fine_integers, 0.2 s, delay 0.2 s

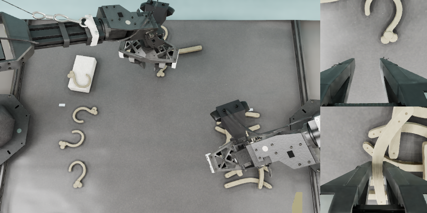R -58 -195 54, 11 3 -99, 35 -94 1, 10. L 188 27 65, 0 0 -100, -19 -98 0, 26. Camera -154 -12 818, 28 1 -96, 2 -100 0
-5770,-19528,5413,-30788,-5583,-1798,1040,18764,2714,6498,-31250,2990,49,2624

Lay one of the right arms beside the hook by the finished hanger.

3769,-14431,5888,-28751,-13143,-970,0,12439,13017,6403,-30330,-8099,117,2744
